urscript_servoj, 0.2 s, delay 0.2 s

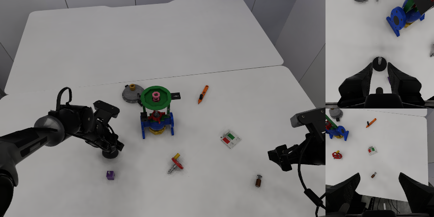R joints -6 59 -36 11 43 -23, 241 -301 174, 49 9 -87, 18 -98 -1, 99. L joints -20 105 -64 -5 36 17, 365 174 67, 22 -14 -96, -53 -85 0, 36. Camera 14 44 688, 60 -6 -80, -10 -99 0
servoj([-0.1107, 1.0313, -0.6266, 0.1902, 0.7588, -0.4044]) # right
rq_move(3) # right
servoj([-0.3524, 1.8408, -1.1137, -0.0809, 0.6307, 0.3001]) # left
rq_move(163) # left

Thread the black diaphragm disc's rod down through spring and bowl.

rq_move(0) # right
servoj([-0.3578, 1.8781, -1.1051, -0.0659, 0.5903, 0.2866]) # left
rq_move(193) # left
